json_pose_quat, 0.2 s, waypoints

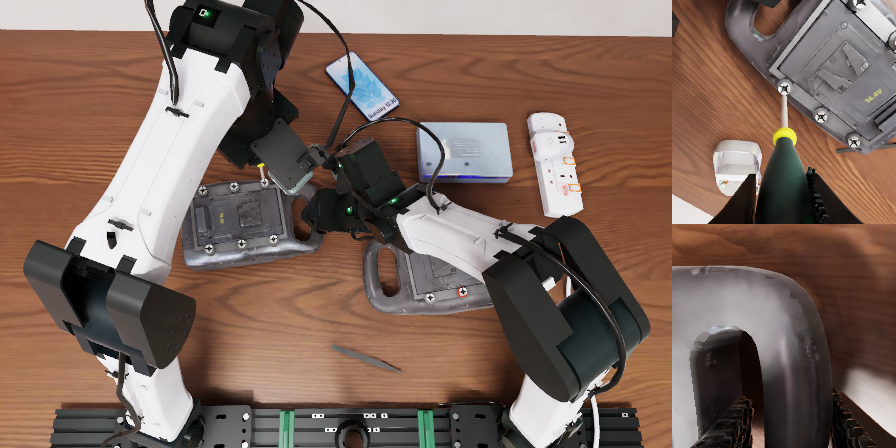R 341 55 43, 22 59 -78, 14 -81 -57, 33. L 373 133 220, 10 8 -99, -73 68 -2, 20. Camera 64 34 792, 33 -1 -94, 0 -100 1
{"right": {"position": [0.341, 0.055, 0.043], "rotation": [0.308, -0.942, -0.032, -0.127], "gripper": 0.033}, "left": {"position": [0.373, 0.133, 0.220], "rotation": [0.063, -0.401, 0.914, 0.016], "gripper": 0.020}}

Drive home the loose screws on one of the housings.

{"right": {"position": [0.341, 0.054, 0.042], "rotation": [0.301, -0.944, -0.033, -0.127], "gripper": 0.000}, "left": {"position": [0.371, 0.135, 0.241], "rotation": [0.074, -0.546, 0.834, -0.013], "gripper": 0.000}}
